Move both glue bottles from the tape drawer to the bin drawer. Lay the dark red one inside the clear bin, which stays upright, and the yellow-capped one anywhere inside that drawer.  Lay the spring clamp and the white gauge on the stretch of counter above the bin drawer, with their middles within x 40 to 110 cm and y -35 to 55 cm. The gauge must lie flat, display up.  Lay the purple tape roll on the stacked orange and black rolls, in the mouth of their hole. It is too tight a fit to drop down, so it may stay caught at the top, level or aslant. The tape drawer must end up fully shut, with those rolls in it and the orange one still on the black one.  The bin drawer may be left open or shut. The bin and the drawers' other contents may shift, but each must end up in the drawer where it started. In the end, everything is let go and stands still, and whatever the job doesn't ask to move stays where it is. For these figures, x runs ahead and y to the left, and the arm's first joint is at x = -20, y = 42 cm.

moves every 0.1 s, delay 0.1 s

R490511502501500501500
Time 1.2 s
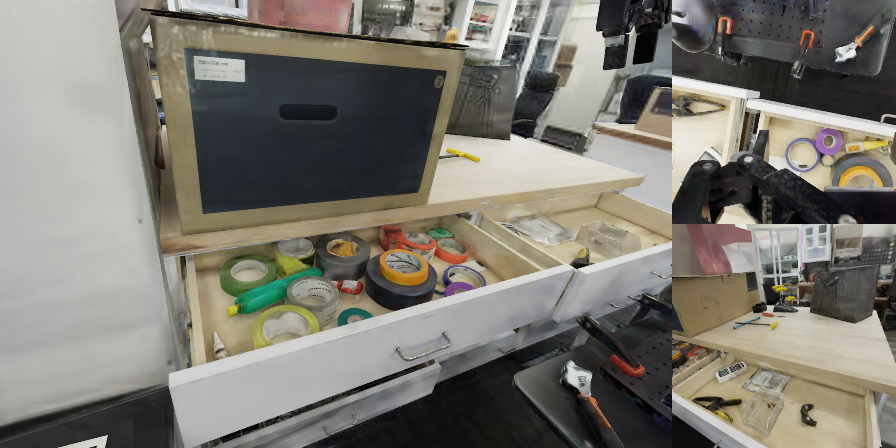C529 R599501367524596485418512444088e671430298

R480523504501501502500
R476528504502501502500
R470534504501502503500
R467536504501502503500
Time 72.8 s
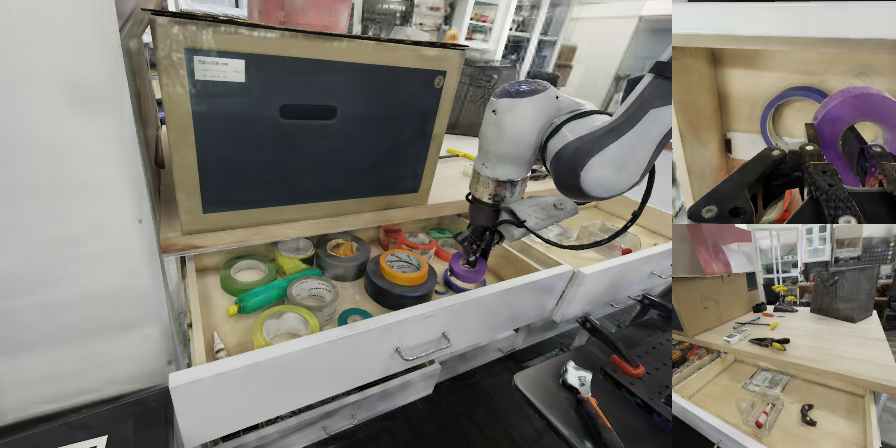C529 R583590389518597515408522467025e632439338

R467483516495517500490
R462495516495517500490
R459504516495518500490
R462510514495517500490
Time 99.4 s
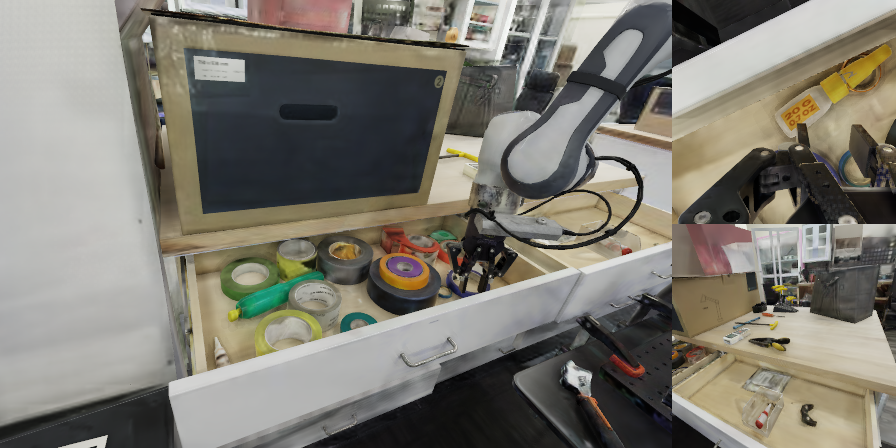C529 R583606380499598478400500506045e634447356

R514497496491513502510
R511497497493509502500
R508500497495507502500
R504503495495506502500
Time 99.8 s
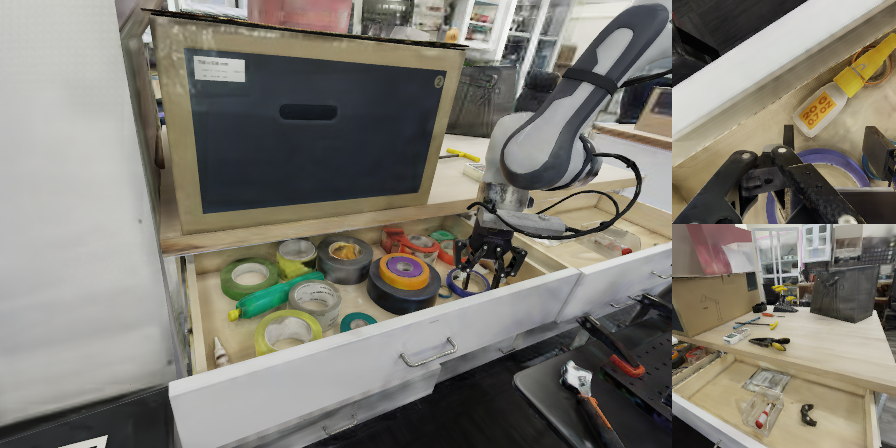C529 R587606381497596473401501517055e636447358

R502506494495506502500
R501506494495505502500
R500509494496504502500
R499510495497502502500
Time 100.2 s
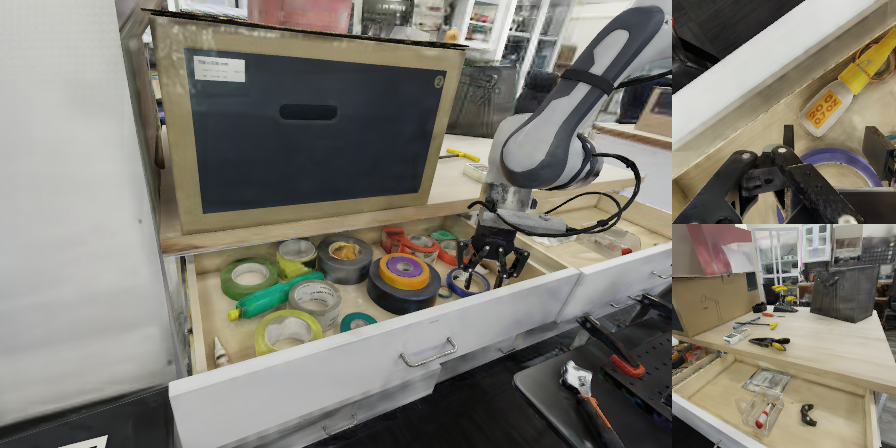C529 R588607381496596471402502521055e637447359

R497510495497502503500
R496508497498502503500
R495506499498502503500
R495505500499501503500
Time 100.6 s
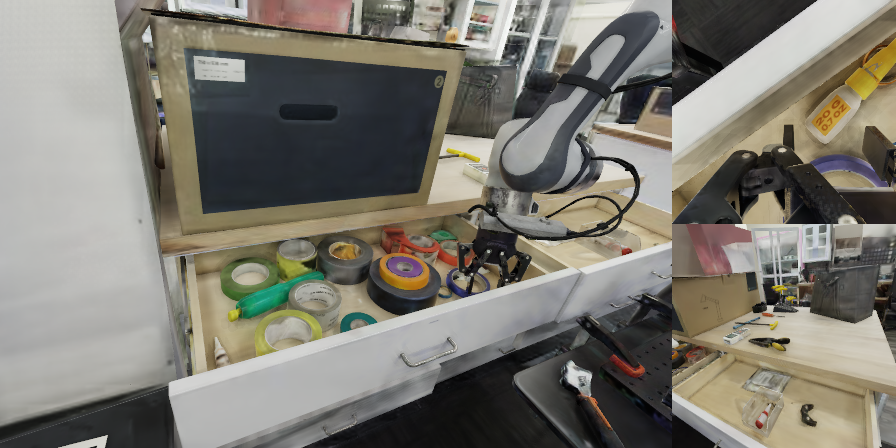C529 R589609380496595470402503521055e636448360

R495504501499501503500
R495504500499501503500
R496504501499501503500
R497504501
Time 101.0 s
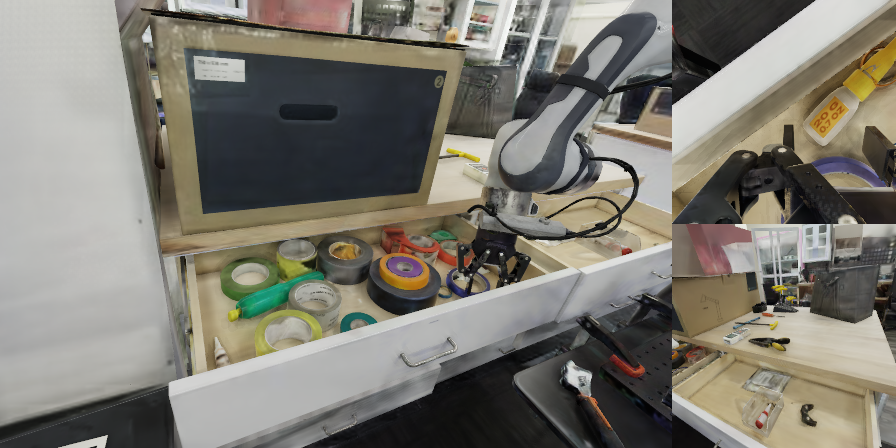C529 R588609379495595469402502522055e637448361

R498503501
R499502501
hold
hold
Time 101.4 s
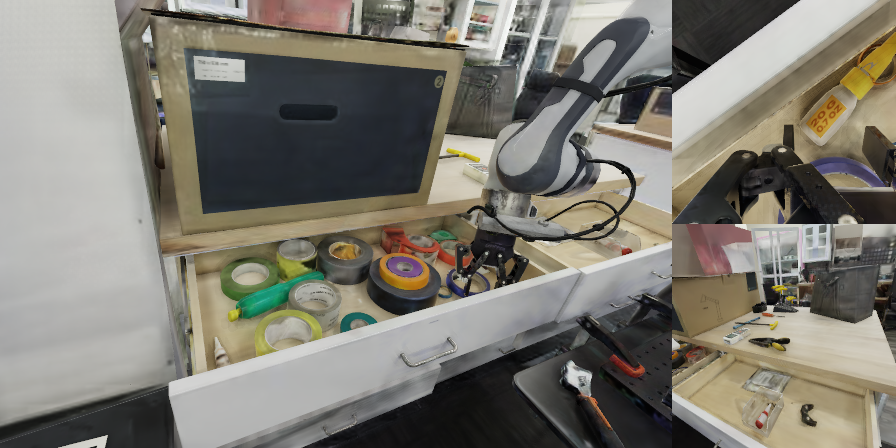C529 R587610380493595468402500522055e637449362

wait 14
R500502500
R500506500501500500500
R500510500502500499500
R500514499
R501518498502499499500
R501520497
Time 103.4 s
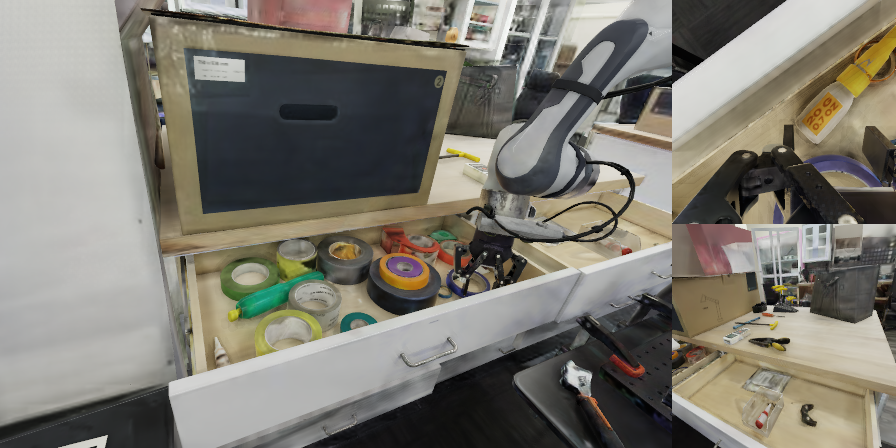C529 R587611380493595470402499522055e636450363

R502517498
R502514499
R500509503502506500493
R498506506504513501493
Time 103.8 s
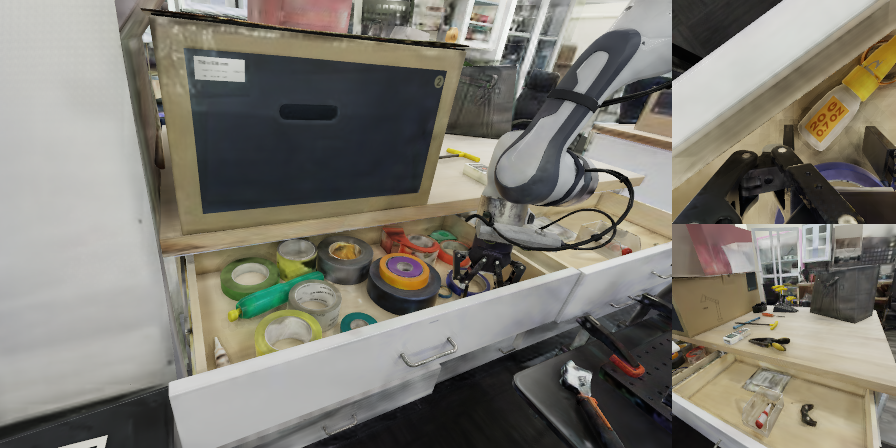C529 R587614380493596471403499522053e635451364

R496505507504519502485
R496504505504521503490
R497503501502516502492
R498503501501516503500
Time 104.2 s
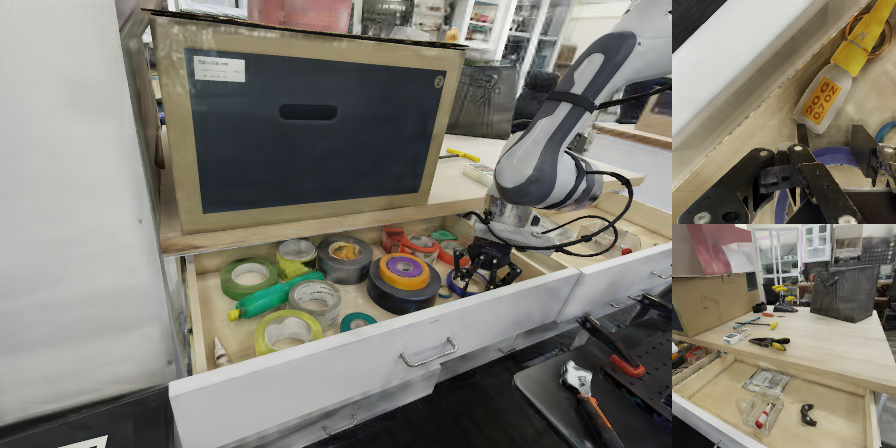C529 R585614383486597478408495538038e636452365

R498503502500517503500
R498503503500520504500
R498503504500521505500
R498503501499516504500
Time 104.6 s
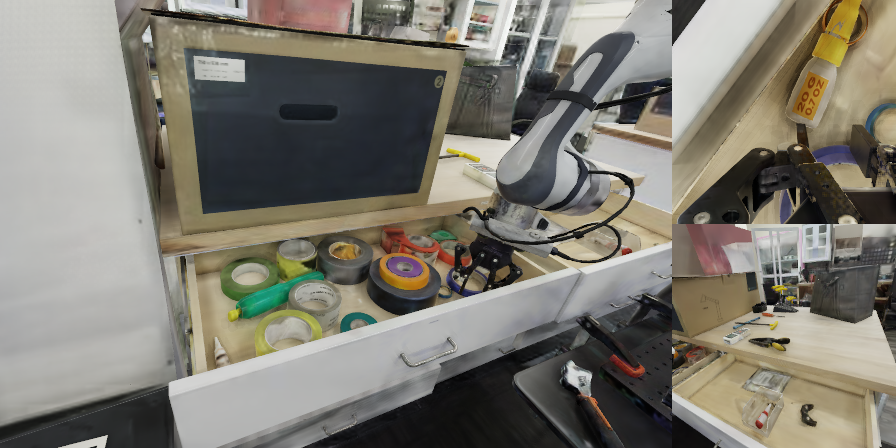C529 R585613385479596483416491553038e638452367

R499504499499510502500
R499504498499505501500
R498504497499503501500
R497503496499503501500
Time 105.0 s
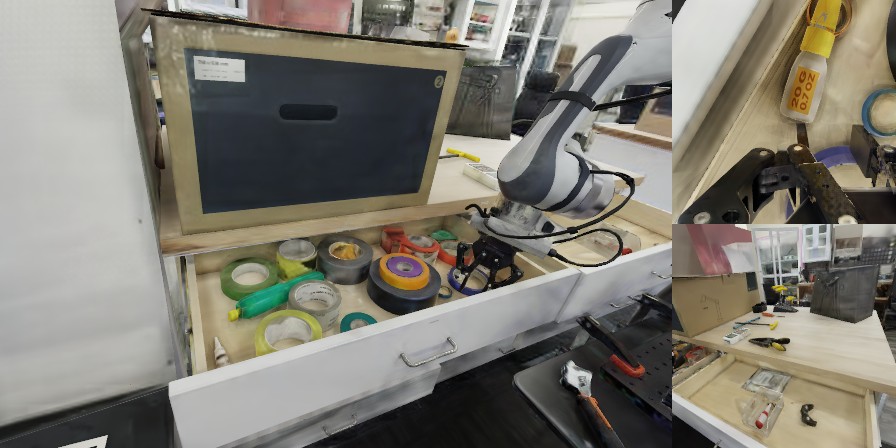C529 R585613386476596485420489559038e641453369

R497503496499503501500
R499504496
R500503498
R500502499
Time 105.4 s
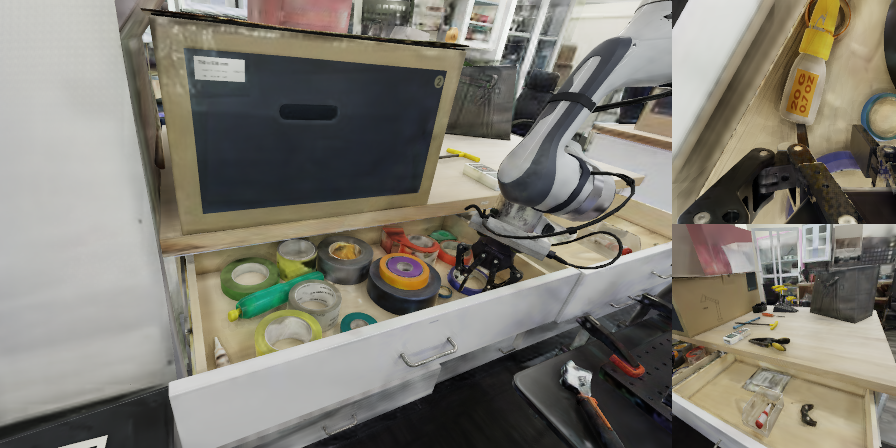C529 R585614385475596485421489561038e641454370

hold
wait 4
R504498500500492497500
R508498500501486495500
R507498497501478494509
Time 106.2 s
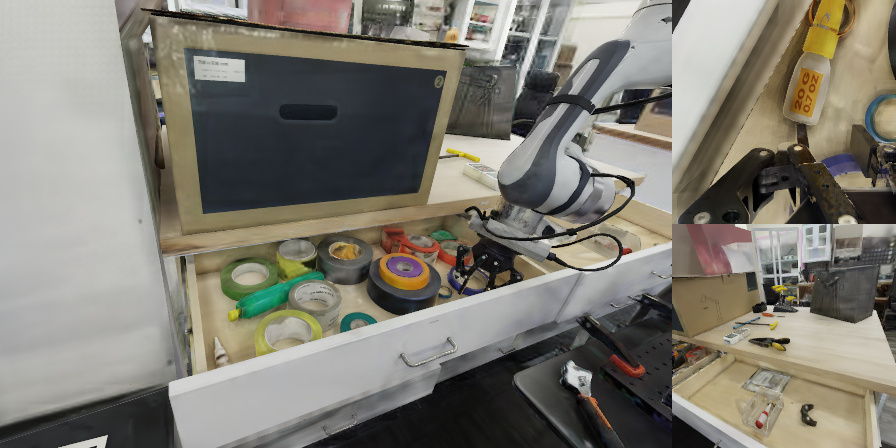C529 R585615385476596484420490559038e640454370

R505497493502473494509
R502497491502471493514
R500498490503470494507
R500497492502477495506
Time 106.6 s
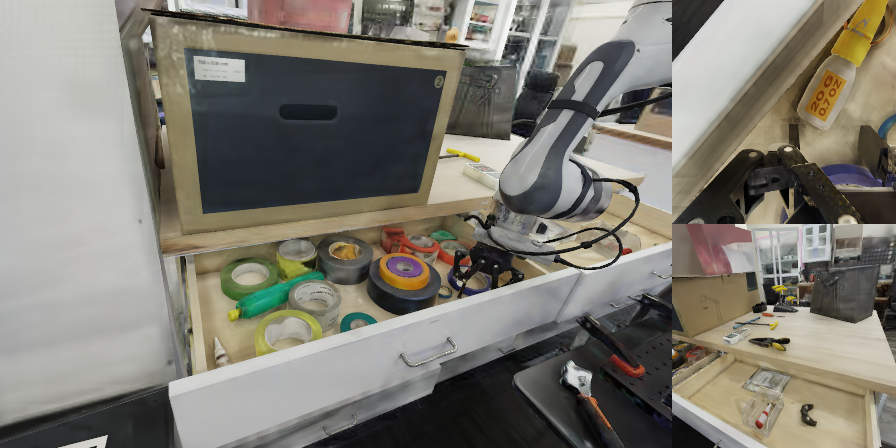C529 R585616382486597483408493537055e635453366

R501497493503480496500
R502497494503481496500
R503497494504480496500
R504497495502484497500
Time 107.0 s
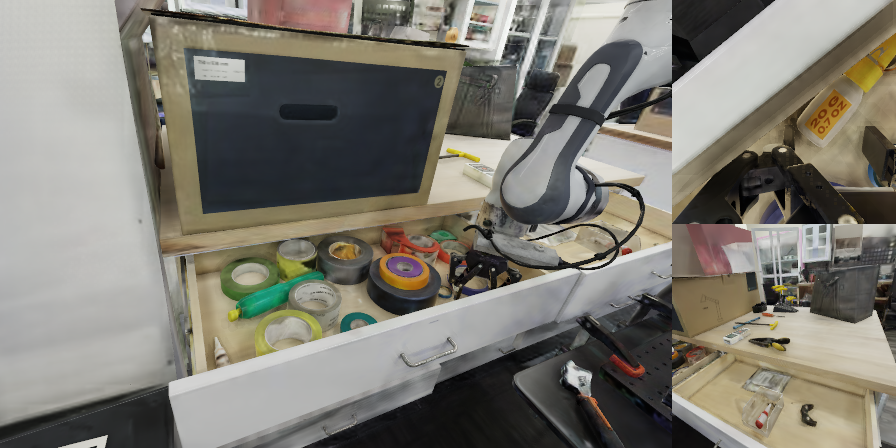C529 R583616380490598485403494522055e630453362

R504498494503485497500
R504498494504484497500
R505498495504485497500
R505498496503488498500
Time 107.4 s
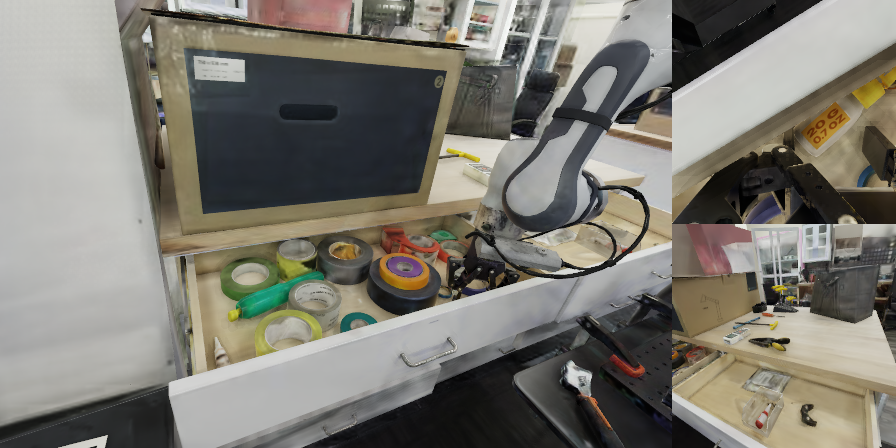C529 R582616378493599486401495510055e628452360

R506498497502491498500
R507498500502494498500
R508498501502495498500
R508498502501495498500
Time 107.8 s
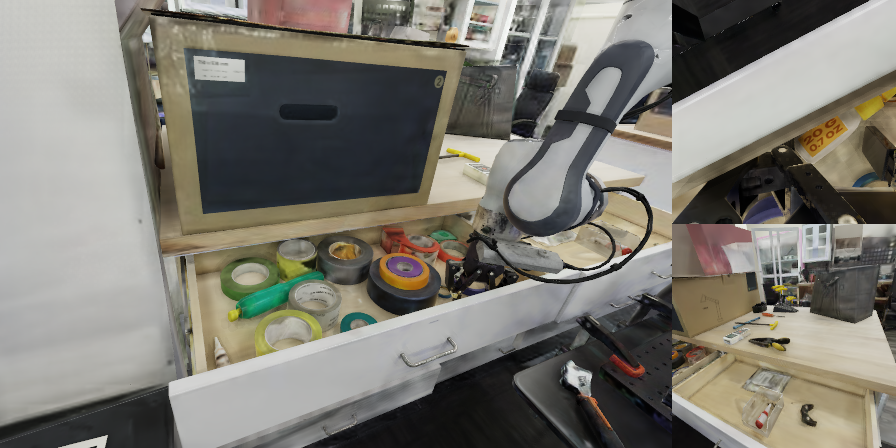C529 R582616377494599487400495507055e626452358

R508498502501495499500
R507498501501496499500
R506498501
R503497500
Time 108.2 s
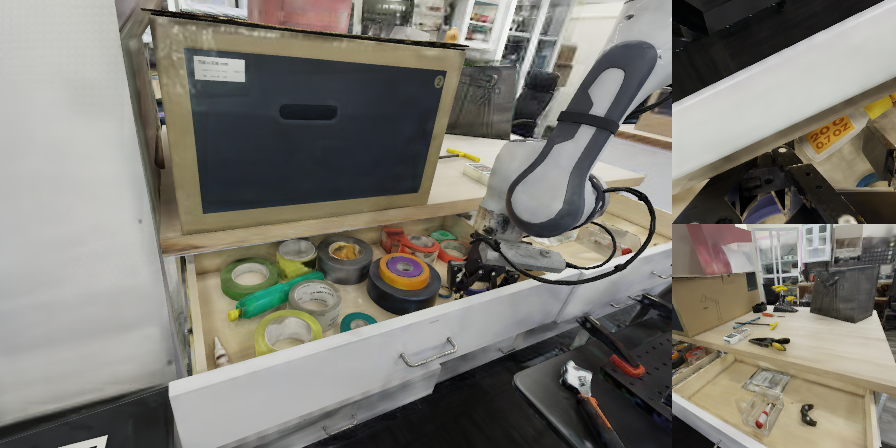C529 R584616378496599488400496503055e626452358

R500497499
R499497499
R498498500
hold
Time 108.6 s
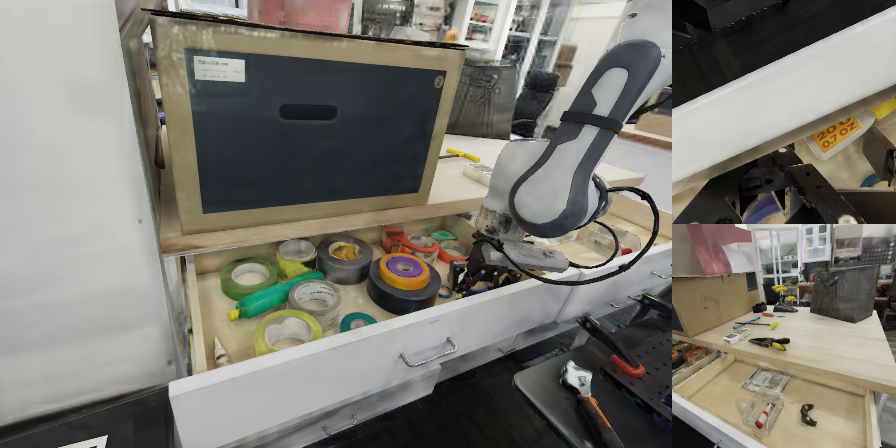C529 R584616378496599488400496502055e626451357

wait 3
R497501498
R494501496
R490501498500504501500
R486500500501507502500
R486499504502512504491
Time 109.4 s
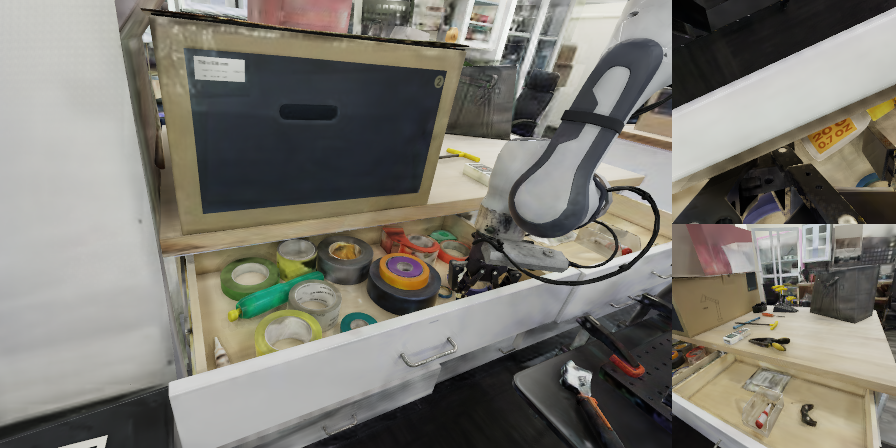C529 R583616377496599488400496502055e626451357

R485498507503515506491
R488499506502514506493
R490500506502514506500
R492502507502514506500
